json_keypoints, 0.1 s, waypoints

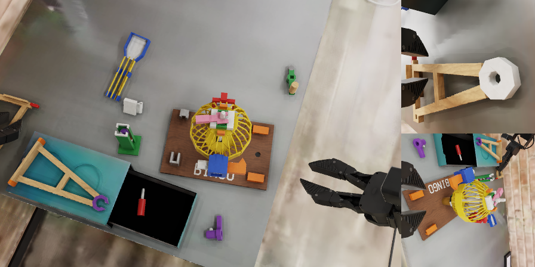R 354 -184 181, 44 69 -57, 84 -54 0, 34. L 538 511 28, 65 -35 -67, 48 88 0, 35. Camera 154 42 1013, 33 0 -94, -1 -100 0
{"right": {"points": [300.6, -267.2, 249.1, 331.1, -169.6, 180.8, 376.2, -198.6, 180.6]}, "left": {"points": [460.4, 553.3, 109.3, 551.5, 535.2, 28.4, 525.1, 486.9, 28.3]}}

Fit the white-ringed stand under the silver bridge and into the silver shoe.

{"right": {"points": [300.8, -267.6, 249.3, 331.2, -170.0, 180.9, 376.6, -199.3, 180.7]}, "left": {"points": [463.4, 552.0, 106.3, 554.7, 534.0, 25.8, 528.6, 486.0, 25.5]}}
